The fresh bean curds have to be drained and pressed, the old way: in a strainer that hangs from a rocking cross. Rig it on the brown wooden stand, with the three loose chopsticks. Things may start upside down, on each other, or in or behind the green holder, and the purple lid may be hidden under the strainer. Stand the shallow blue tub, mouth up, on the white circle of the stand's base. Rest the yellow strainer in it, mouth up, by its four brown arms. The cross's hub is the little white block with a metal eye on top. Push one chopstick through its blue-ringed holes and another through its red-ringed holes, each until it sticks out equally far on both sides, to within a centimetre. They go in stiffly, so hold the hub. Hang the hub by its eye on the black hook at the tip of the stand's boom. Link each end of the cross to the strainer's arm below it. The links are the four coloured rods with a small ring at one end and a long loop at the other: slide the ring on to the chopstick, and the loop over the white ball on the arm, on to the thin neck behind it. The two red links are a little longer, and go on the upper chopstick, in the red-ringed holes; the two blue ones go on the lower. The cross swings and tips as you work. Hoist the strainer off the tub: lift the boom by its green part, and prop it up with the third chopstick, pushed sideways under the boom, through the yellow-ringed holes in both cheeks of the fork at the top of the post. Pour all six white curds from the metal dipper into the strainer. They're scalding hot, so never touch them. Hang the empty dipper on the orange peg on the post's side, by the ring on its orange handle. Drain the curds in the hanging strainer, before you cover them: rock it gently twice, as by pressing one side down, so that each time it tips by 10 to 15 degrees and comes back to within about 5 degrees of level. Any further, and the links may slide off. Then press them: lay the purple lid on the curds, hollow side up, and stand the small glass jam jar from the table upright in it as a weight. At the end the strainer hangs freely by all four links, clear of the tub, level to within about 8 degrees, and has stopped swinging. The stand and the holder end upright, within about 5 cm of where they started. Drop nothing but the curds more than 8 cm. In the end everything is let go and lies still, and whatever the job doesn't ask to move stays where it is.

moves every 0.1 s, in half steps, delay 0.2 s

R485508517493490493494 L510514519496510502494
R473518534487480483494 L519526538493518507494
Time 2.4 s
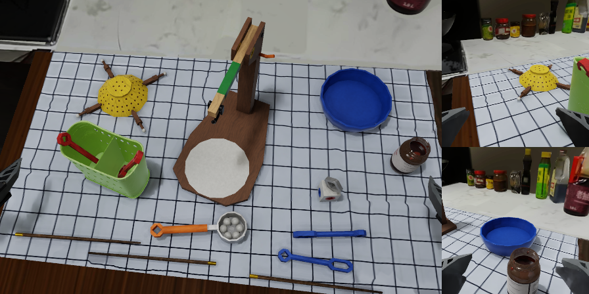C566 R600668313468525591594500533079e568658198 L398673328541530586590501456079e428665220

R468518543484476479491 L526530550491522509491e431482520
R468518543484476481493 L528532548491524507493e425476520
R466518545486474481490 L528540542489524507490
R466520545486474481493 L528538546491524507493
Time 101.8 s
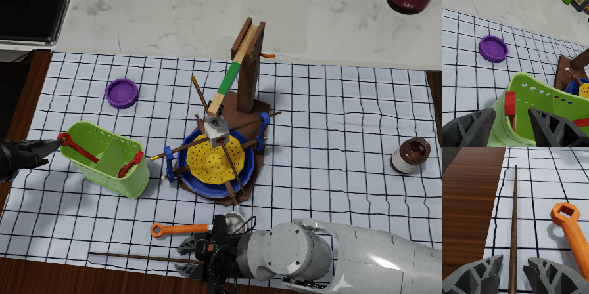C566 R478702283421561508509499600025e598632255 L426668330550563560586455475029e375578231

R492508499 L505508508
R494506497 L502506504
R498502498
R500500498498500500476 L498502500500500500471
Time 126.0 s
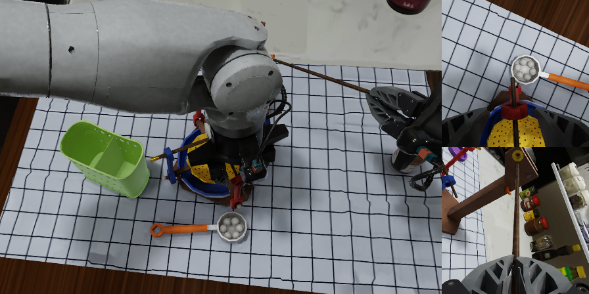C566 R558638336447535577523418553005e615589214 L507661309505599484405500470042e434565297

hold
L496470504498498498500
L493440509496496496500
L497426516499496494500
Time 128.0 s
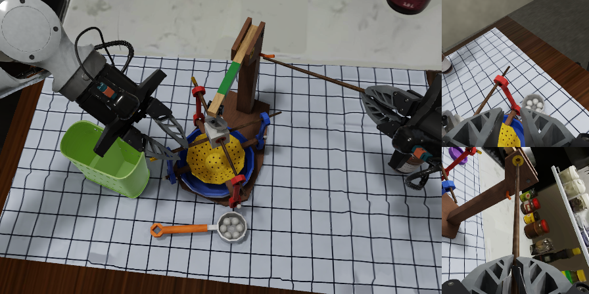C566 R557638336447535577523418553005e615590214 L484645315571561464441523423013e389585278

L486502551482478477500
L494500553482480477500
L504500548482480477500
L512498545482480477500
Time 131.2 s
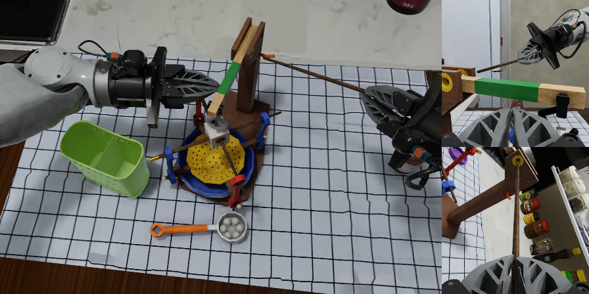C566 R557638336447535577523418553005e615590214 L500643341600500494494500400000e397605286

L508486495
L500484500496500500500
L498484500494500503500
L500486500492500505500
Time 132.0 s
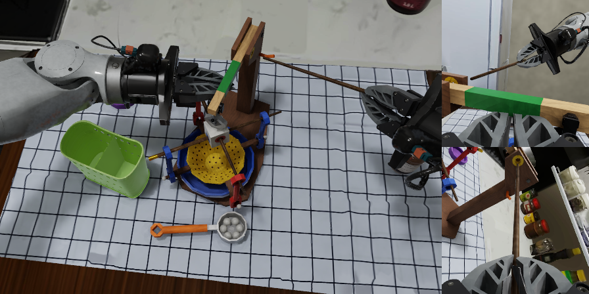C566 R557638336447535577523418553005e615590214 L504640340600503493494492401000e397603287

L500482500494500503500
L502476502492500503500
L502474502488500503500
L502474502488500503500
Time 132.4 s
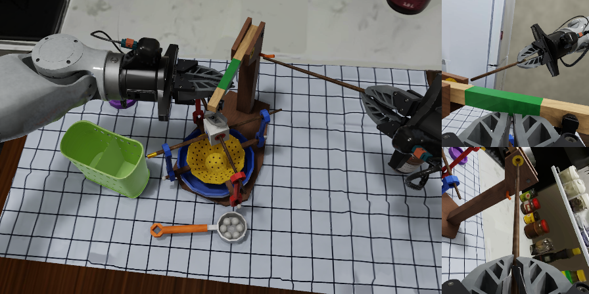C566 R557638336447535577523418553005e615590214 L504639340600506493494486401000e396603286

L502472502490500505500
L502472504490500505500
L502472504488500503500
L502474504488500505500
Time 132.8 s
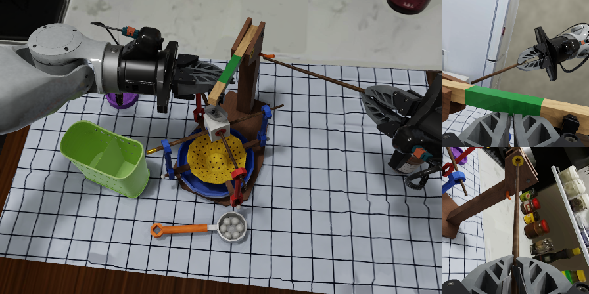C566 R557638336447535577523418553005e615590214 L504636340599509492495476403000e396601286

L503474506488500505500
L502478504
L502486502
L502490502
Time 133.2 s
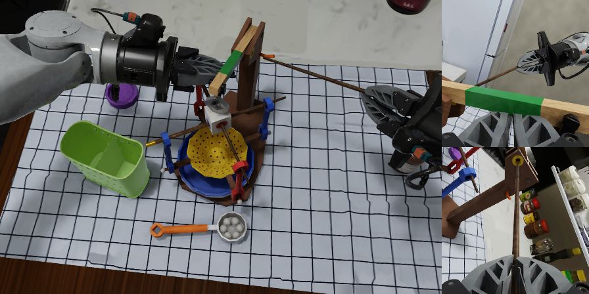C566 R557638336447535577523418553005e615590214 L505633341599512491496467406000e396598286

L502490502
L502490502
L500494502
L500496500
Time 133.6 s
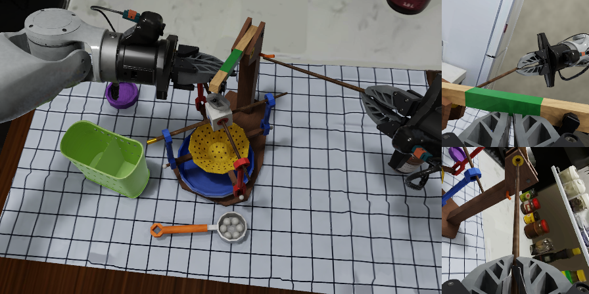C566 R557638336447535577523418553005e615590214 L505632341599512491496467406000e396598286

hold
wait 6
R494500504
R489500507500502498496
R485500507
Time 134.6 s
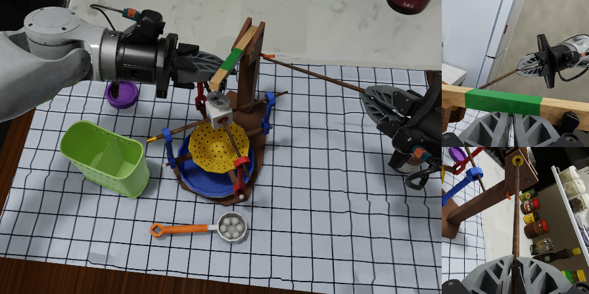C566 R557638336447535577523418553005e615590215 L505631341599512492496467406000e396598286

R483498508
R485500507
R485500507
R484498505
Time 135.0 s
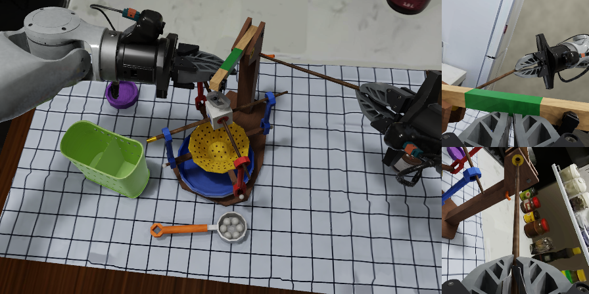C566 R555638338448536578523418553005e615591216 L505631341599512492496467406000e396598286

R484498505
R484498505
R484500505
R490500503
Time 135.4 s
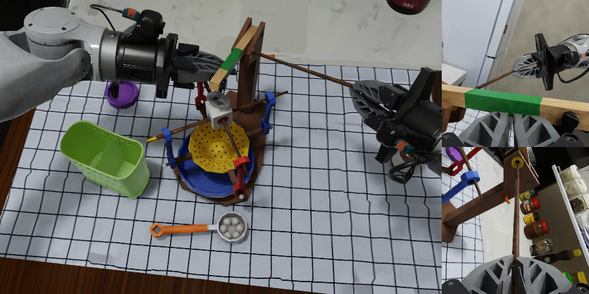C566 R552638339448535578523418553005e615593218 L505631341599512492496467406000e396598286

R494498501
hold
hold
hold
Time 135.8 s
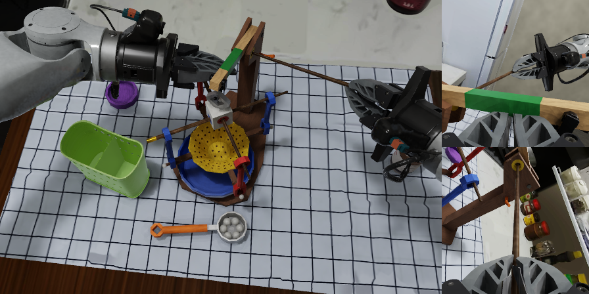C566 R551638339448535578523418553005e616594219 L505631341599512492496467406000e396598286

hold
R490500505
R485502507
R481500508
R479500508
R479500510
R481500508
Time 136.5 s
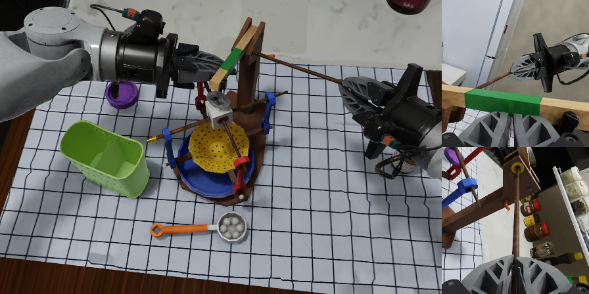C566 R548638341448535578523418553005e616595221 L505631341599512491496467406000e396598286

R469500513
R455500518
R448498521
R450498520
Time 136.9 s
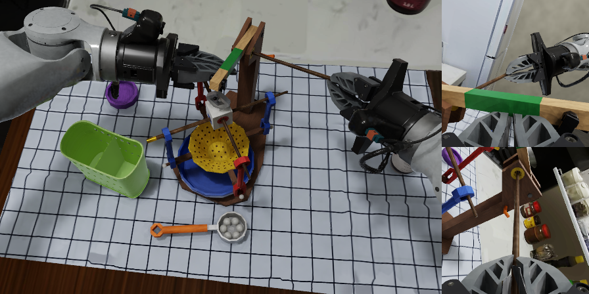C566 R543638343448536578523418553005e616599226 L505631341599512491496467406000e396598286

R450498520
R452498520
R456498520
R463498517
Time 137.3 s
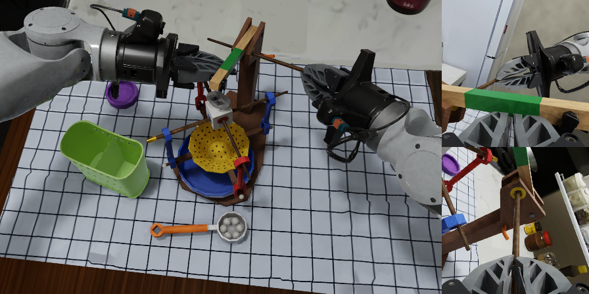C566 R533638347448536578522418553005e614605235 L505631341599512491496467406000e396598286

R471500514
R483502508
R487502507
R487502507
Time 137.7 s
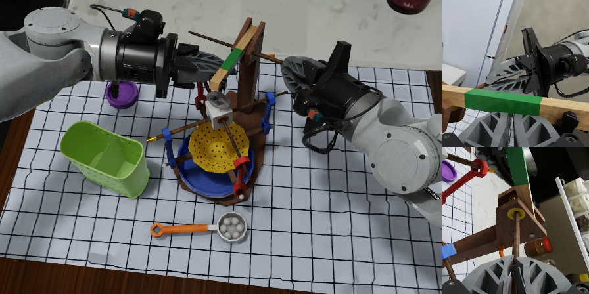C566 R526638350448535578523418552005e612609242 L505631341599512491496467406000e396598286

R487502507
R489502507e493518509
R491502507e493518509
R490504505
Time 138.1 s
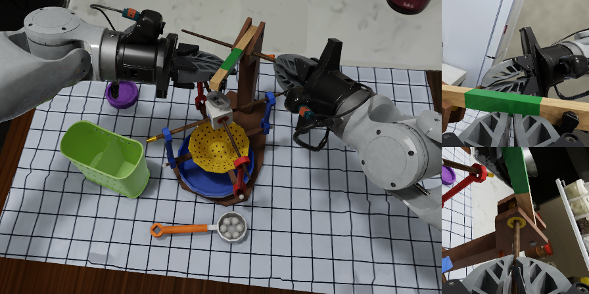C566 R523638351448535578522418552005e611611244 L505631341599512491496467406000e396598286

R490502505
R492502505
R496502502
hold
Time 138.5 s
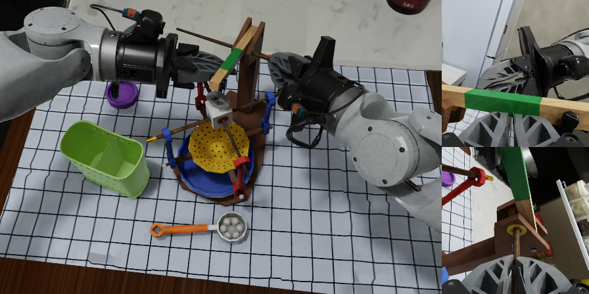C566 R521638352448535578522418553005e610613246 L505631341599512491496467406000e396598286

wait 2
R502502502500500500526
R502502502500500500526
R500502500500500500517
hold
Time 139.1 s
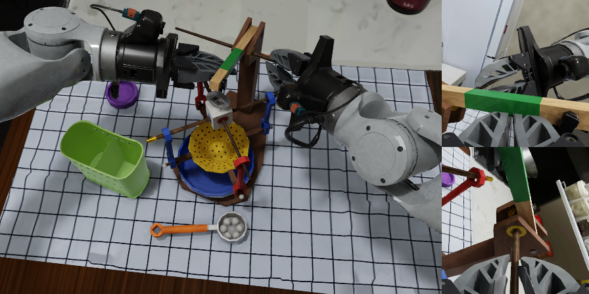C566 R521638352448535578523418552020e610613246 L505631341599512491496467406000e396598286

hold
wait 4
L500506500504500500500
L500510498506500497500
R514486481 L500516496
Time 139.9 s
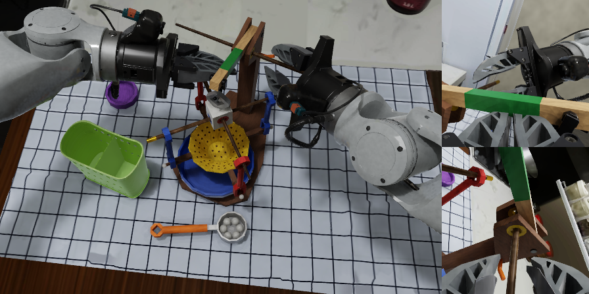C566 R521638353448535578523418552030e610613246 L505631341599512492496468405000e396598286

R527472462 L500520496504500500500
R534474453506498497500 L498520496506500499500
R534482447510494495500 L498520496504500500500
R529508443515490493500 L470514499
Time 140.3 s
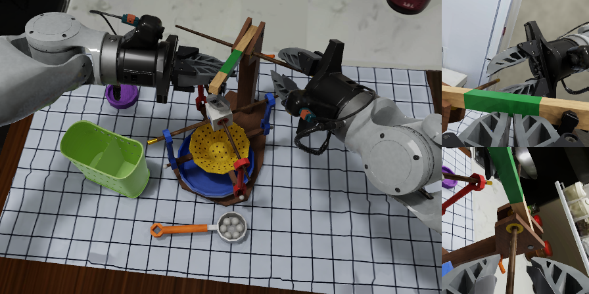C566 R523635347447534577522417552030e612609241 L505633341599510492495472404000e395599286

R525524446521486490500 L442508503
R523544442519484490500 L428510508
R523544446519484490500 L426510506
R521546446519484488500 L437520485505496508514e464508457
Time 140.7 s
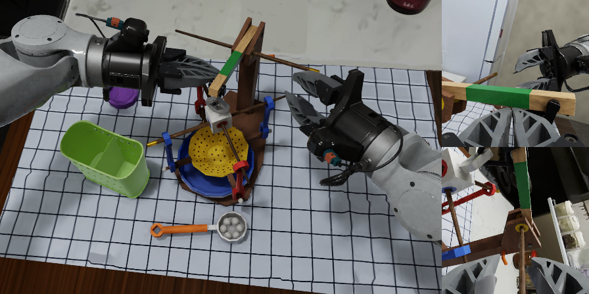C566 R528635336441525576513410540030e615601228 L498632340599508491493474404000e393599283

R524544448521484488500 L447530466509496511507e457508445
R523546446519484490500 L460530449507498511505
R524546448519484490500 L461532445509496511500
R524544448521484490500 L461532445511498511505
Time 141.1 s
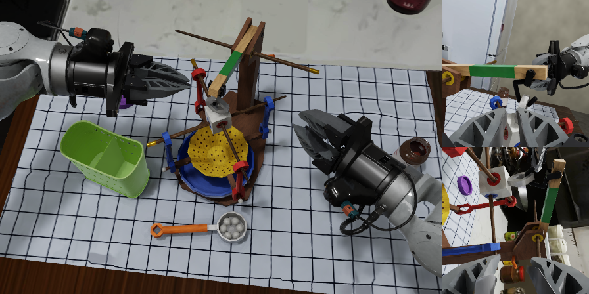C566 R530642325432516571502403524030e616596221 L486635336599514493496479402007e385599274

R526542450521486490500 L461534445509498511505
R524544448521486488500 L459534447509496511507
R522542448521484488500 L457534447509498511505
R524542450521484490500 L460536449509498511506
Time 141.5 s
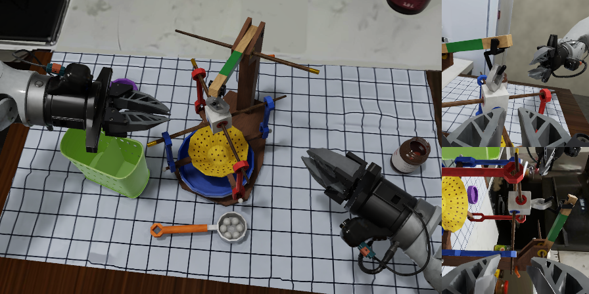C566 R534649314423509564493400505030e616594219 L478639325598521496499488401012e378599262

R524542452521484490500 L462538451509496511505
R520542450521484490500 L466544451509496511506
R520540450523484490500 L470550450509498511500
R520540450523484490500 L474558452507498509505
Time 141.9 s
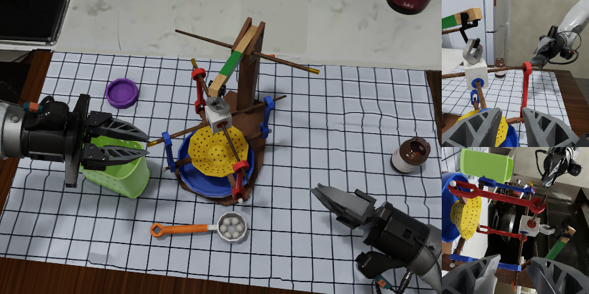C566 R537656302416504554487402486030e616595219 L470645315596529500501497400019e374599249

R520538450523484490500 L478562454507496509500
R512524473511492493500 L482566453507496511505
R506510496 L484566455507498509500
L488568459507498509500
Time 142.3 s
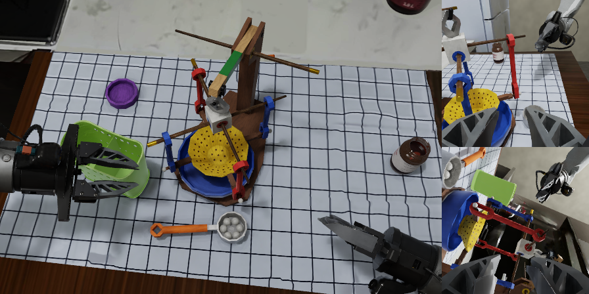C566 R541663292410501544483407468030e616598221 L465655306594535504502506400025e373599239

L493572460507496511500
L501572462507496509500
L505574463505498510500e501494508
L511574469505498510505e500498522
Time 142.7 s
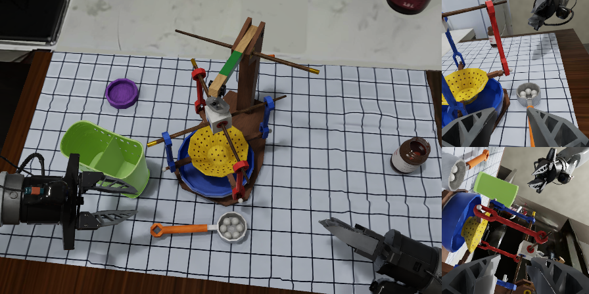C566 R541664292410502544482407468030e616598221 L464667300591541509503516401027e372598234

L518572474507498509505
L525566482507500509500
L525558486503500508500
L519548488501498508500
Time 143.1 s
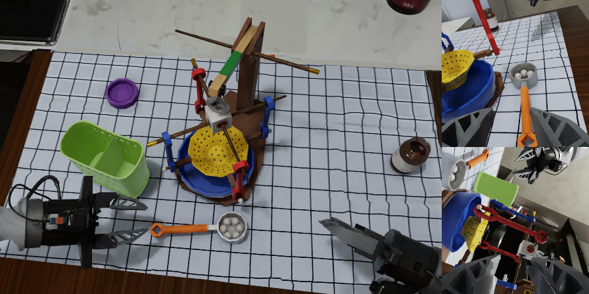C566 R541664292410502544482407468030e616598221 L467680296588545514504524403031e372599238

L505534490
L505528490500500504500
L507530493
L505532492500500504500
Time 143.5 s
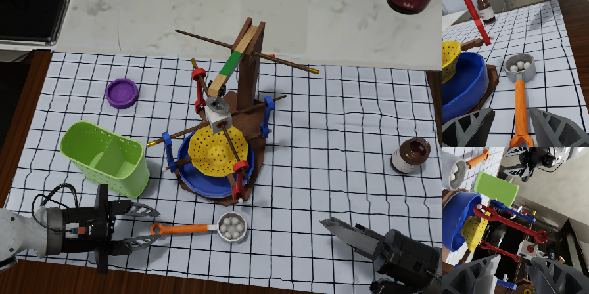C566 R541664292410502544482407468030e616598221 L471686296586548516503527404031e373601243

L501530494501500506500
L501526492
L499524494500498504500
L499524492
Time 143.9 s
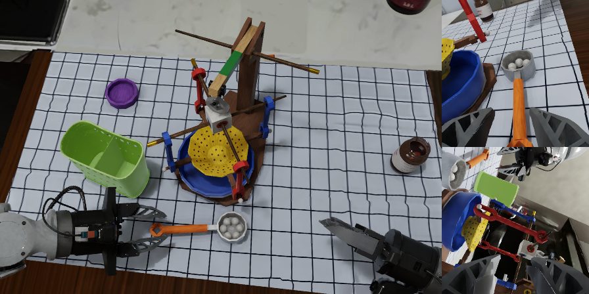C566 R541664292410502544482407468030e616598221 L474689296586548517503529404031e374603246

L499524492
L499524492499500506500
L495520492
L497512492
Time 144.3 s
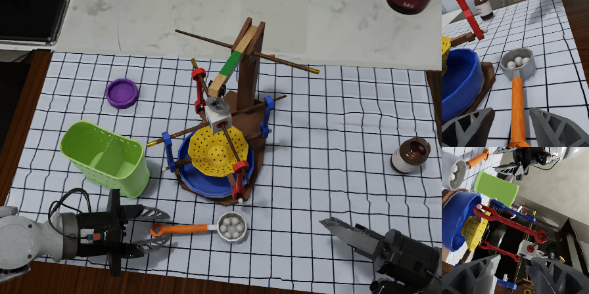C566 R541664292410502544482407468030e616598221 L475691296585549518503530405031e374604248

L497512492
L495512492
L495512492
L495512492
L496508496
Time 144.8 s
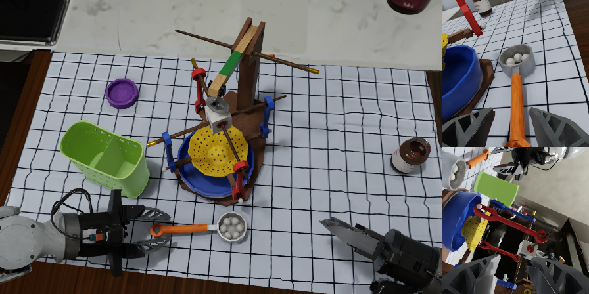C566 R541664292410502544482407468030e616598221 L475692296585550518503530405031e374604248

L496506498
L498504498
hold
hold
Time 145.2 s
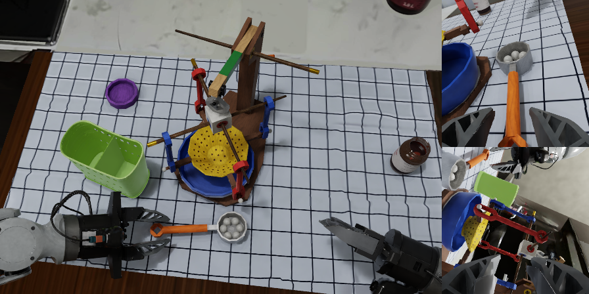C566 R541664292410502544482407468030e616598221 L474693295584551518502529404031e374604248

hold
L514510503
L525518506
L524518504500498500500
L518514504
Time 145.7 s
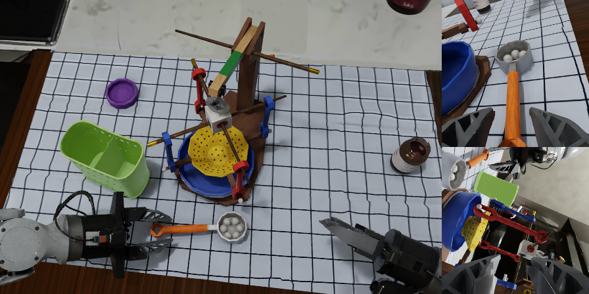C566 R541664292410502544482407468030e616598221 L476695295584551518502530404031e375605250

L516512501
L508508501
L506506501
L508506503
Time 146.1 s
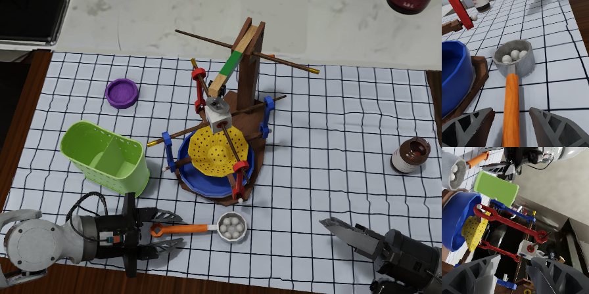C566 R541664292410502544482407468030e616598221 L480697296584551519503530405031e377608255

L508506503
L508506503
L508506503
L508504503
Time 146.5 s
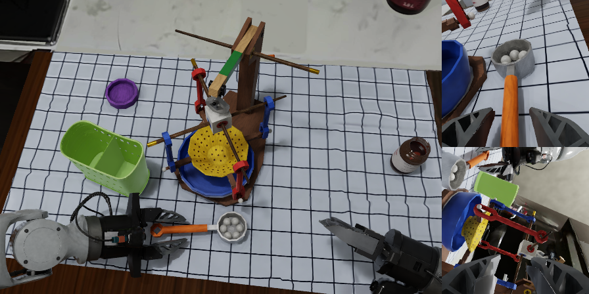C566 R541664292410502544482407468030e616598221 L482699296584551519503530405031e377609257

L504502504
hold
L498500502500500498469
L498500502500500498469
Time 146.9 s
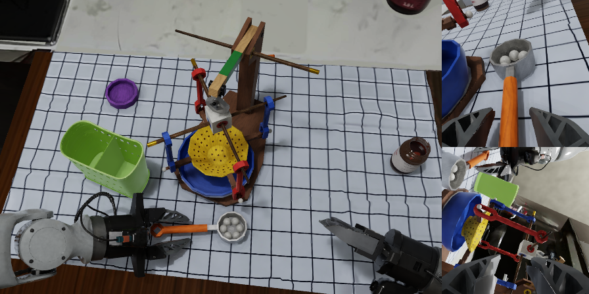C566 R541664292410502544482407468030e616598221 L483699296584551518503529404031e378610258

L500500502500500500483
L500500500500500500486
L500500500500500500486
L500500500500500500486
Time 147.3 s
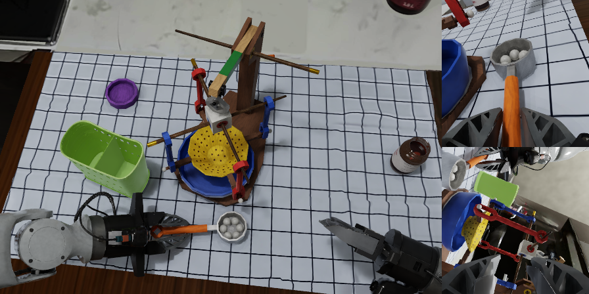C566 R541664292410502544482407468030e616598221 L483699297584550518503529404015e378610258

hold
hold
hold
hold
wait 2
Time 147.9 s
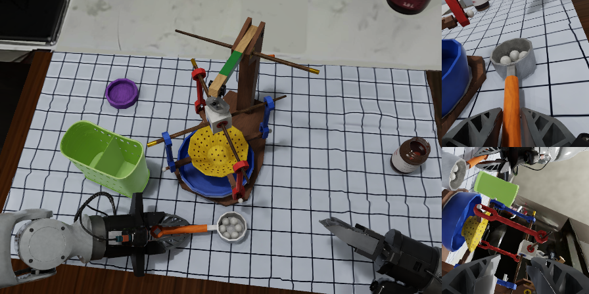C566 R541664292410502544482407468030e616598221 L483699297584550518503529404015e378610258

hold
hold
L493468489498496496490
L486436477497492492490
L482436481497486484490
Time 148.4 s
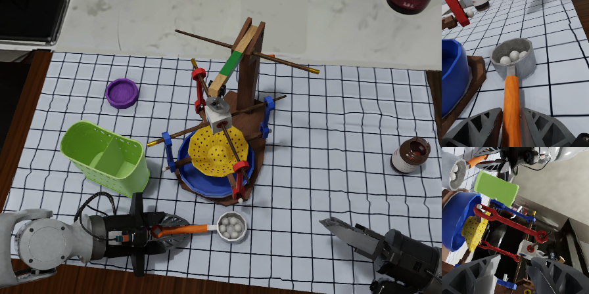C566 R541664292410502544482407468030e616598221 L482699296584551519504529404015e378609257

L481454486494482480490
L479472486494482480490
L483474487496482480490
L485476493494480480490
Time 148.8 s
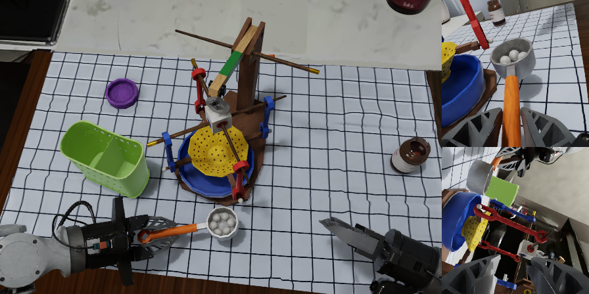C566 R541664292410502544482407468030e616598221 L478688293587542526517525405015e374604247

L488478495492480479490
L492482497492482479490
L490486501492482481490
L493488507492482483490
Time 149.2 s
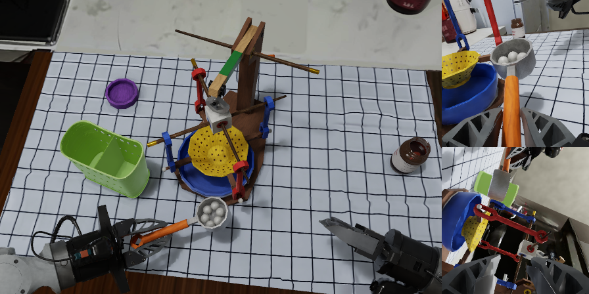C566 R541664292410502544482407468030e616598221 L475683293588530538534518408015e373603243

L497488508492482483490
L497488510494480480490
L497488510494480480490
L497490510492482483490
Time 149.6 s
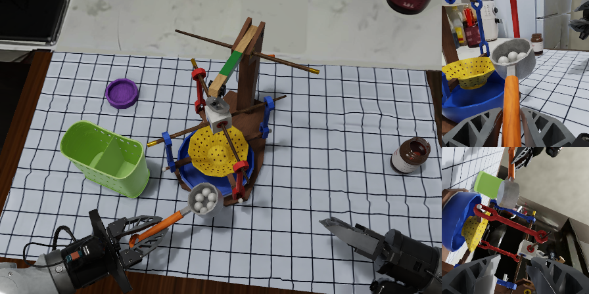C566 R541664292410502544482407468030e616598221 L474680295585520549548508413015e373604244

L497490512492482481490
L501494506495490488490
hold
hold
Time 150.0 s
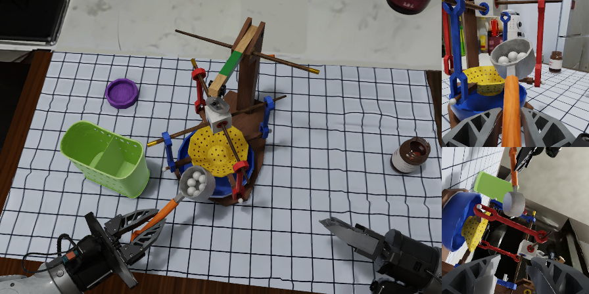C566 R541664292410502544482407468030e616598221 L473678298580512559560497420015e374606247

hold
hold
L513496515492492497490
L527496532482486496490
L539490535479486494490
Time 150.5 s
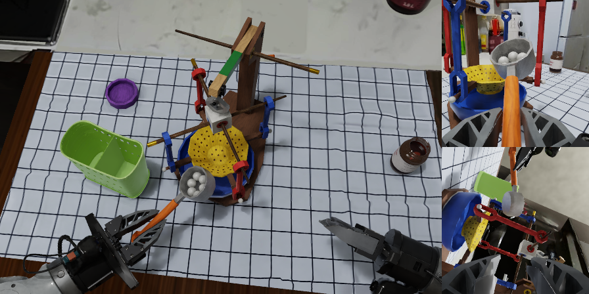C566 R541664292410502544482407468030e616598221 L473678298579513561561495421015e375607247

L539486539481486494490
L541486537481488494490
L541484537483488493490
L541484537483488493490
